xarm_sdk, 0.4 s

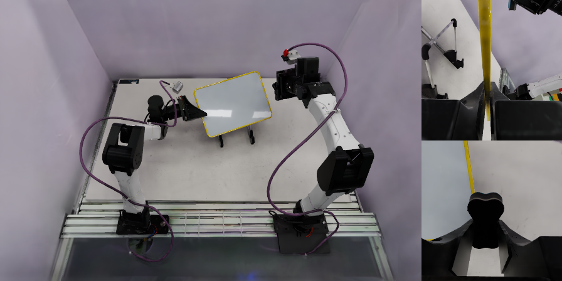R 458 -240 262, 78 22 -59, 27 -96 0, 30. L 404 65 191, 29 -96 2, -50 -13 85, 5. Camera -185 23 952, 51 1 -86, 0 -100 -2
right.set_servo_cartesian([457.6, -239.9, 261.6, -179.7, -53.7, 15.1])
right.set_gripper_position(305)
left.set_servo_cartesian([404.0, 64.9, 190.5, 88.8, -31.4, 17.3])
left.set_gripper_position(49)

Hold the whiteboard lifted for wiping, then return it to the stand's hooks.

right.set_servo_cartesian([457.7, -262.8, 256.5, -179.2, -52.4, 19.1])
right.set_gripper_position(232)
left.set_servo_cartesian([404.1, 64.9, 190.5, 88.7, -31.4, 17.4])
left.set_gripper_position(1)
